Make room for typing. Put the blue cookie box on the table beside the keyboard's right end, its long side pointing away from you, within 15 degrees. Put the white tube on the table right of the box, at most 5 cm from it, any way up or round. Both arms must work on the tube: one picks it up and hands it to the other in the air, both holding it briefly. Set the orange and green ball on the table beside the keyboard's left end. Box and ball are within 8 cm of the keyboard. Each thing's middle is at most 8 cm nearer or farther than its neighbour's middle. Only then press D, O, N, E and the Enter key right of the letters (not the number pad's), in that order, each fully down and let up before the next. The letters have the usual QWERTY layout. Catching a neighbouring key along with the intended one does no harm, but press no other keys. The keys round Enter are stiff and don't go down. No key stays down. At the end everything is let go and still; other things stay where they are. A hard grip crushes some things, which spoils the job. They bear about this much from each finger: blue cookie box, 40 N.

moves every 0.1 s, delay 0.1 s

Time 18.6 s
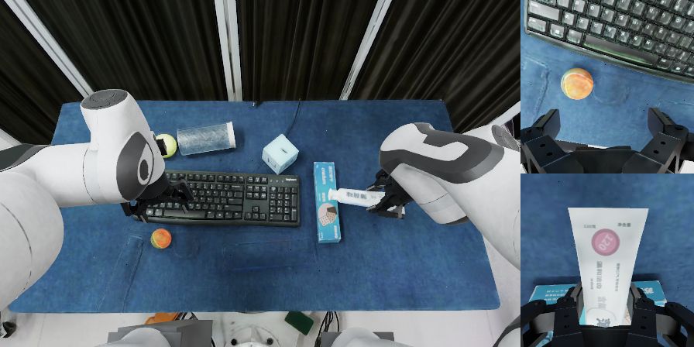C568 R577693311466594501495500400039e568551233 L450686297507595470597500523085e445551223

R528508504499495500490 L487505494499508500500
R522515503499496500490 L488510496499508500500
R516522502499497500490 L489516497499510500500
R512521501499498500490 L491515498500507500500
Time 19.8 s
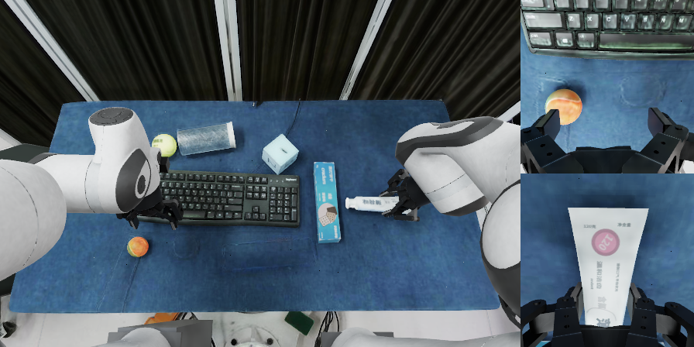C568 R589711313466594498502498400039e576558254 L443697294499594465600500498085e442551232

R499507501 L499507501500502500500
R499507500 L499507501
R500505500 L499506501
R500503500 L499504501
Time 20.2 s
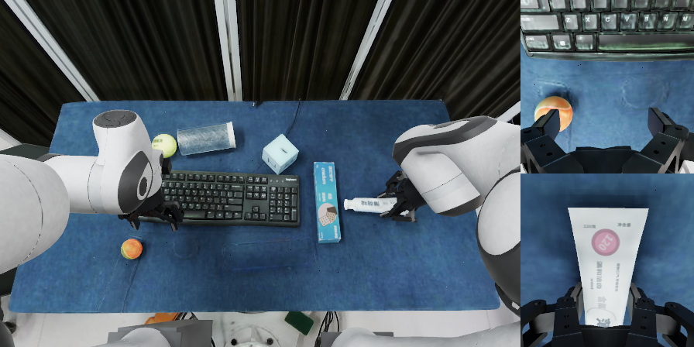C568 R589714313466594498502498400039e576559256 L443699294499594465600500496085e442552234

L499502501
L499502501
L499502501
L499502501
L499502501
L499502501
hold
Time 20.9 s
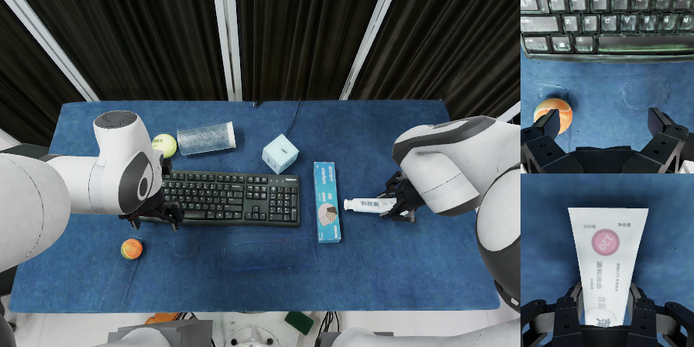C568 R589714313466594498502498400039e577560257 L442699294499594465600500496085e441552235

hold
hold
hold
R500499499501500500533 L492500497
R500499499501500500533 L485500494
